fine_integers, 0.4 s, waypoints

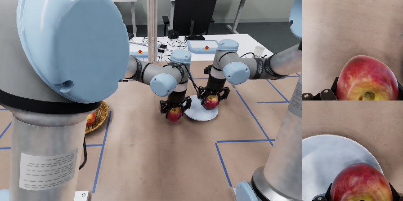R 516 -271 37, -1 0 -100, -8 -100 0, 76. L 443 -78 33, 0 0 -100, 17 -99 0, 77. Camera -90 43 625, 74 -2 -68, -3 -100 -1
51573,-27084,3716,-31360,1228,93,7647,44315,-7815,3290,31274,2716,-11,7651

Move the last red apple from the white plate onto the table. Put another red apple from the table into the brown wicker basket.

51386,-21502,9875,-31390,1116,82,3625,43839,-2081,9372,31355,-1502,-35,3744
